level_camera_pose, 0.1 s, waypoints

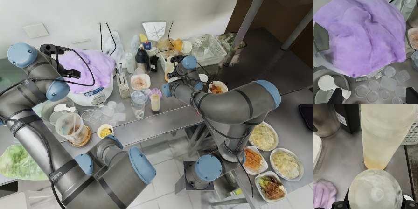R 143 921 812, -16 87 47, 94 0 34, 58. L -409 637 546, -3 87 49, 100 2 2, 88. Camera 1070, 2 85 53, 100 -2 0
R536730453484587547594500534058 L398659387497587549600502502088

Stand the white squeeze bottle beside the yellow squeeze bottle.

R533722440483587547594500535018
